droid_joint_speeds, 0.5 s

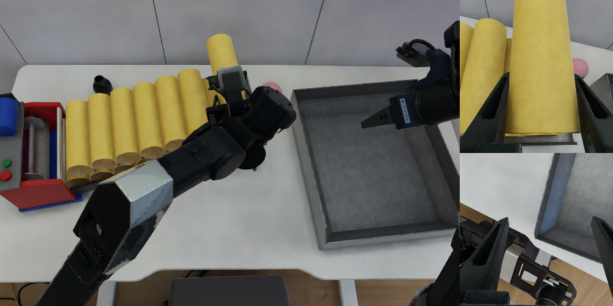R joints -2 117 -130 89 25 -14, 344 -277 306, 27 41 -87, 31 -89 -32, 75. L joints -51 139 -122 25 49 -41, 448 -20 239, 90 11 -43, 17 -98 11, 54. Camera -7 3 863, 47 -2 -88, -2 -100 1

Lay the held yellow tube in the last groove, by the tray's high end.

[0.00, 0.02, -0.04, 0.03, 0.01, -0.01, 0.21, 0.02, -0.01, 0.07, -0.04, -0.03, -0.01, 0.57]
